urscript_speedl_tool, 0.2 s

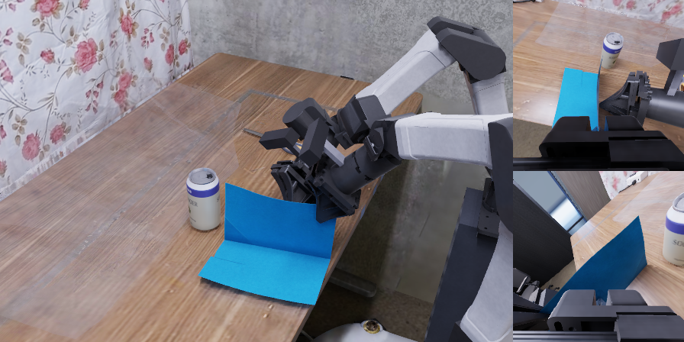R 73 668 770, -52 44 -73, -52 52 68, 0. L 120 621 738, -63 74 23, 26 -8 96, 2. Camera 732, 0 57 82, 100 0 0

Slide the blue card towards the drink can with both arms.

speedl(in_tool([0.010, -0.003, 0.064, 0.04, -0.02, -0.02]), a=5) # right
rq_move(255) # right
speedl(in_tool([0.028, -0.074, 0.026, 0.02, 0.01, -0.04]), a=5) # left
rq_move(255) # left
